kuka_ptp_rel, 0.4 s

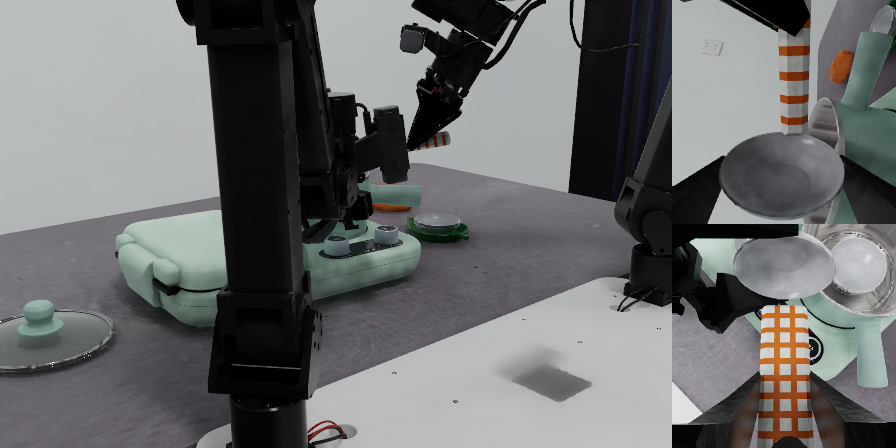R joints 47 75 73 -59 2 2, 223 -78 209, 35 33 -87, 70 -71 1, 33. L joints -50 87 27 61 -5 82, 284 -10 193, 69 -72 -2, -14 -11 -98, 77. Camera -440 593 361, 75 -61 -27, -63 -78 0

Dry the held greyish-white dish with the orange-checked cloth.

R: PTP_REL {A1 0.72, A2 4.33, A3 3.04, A4 1.17, A5 0.34, A6 0.61}
R: GRIP(21.4)
L: GRIP(65.1)
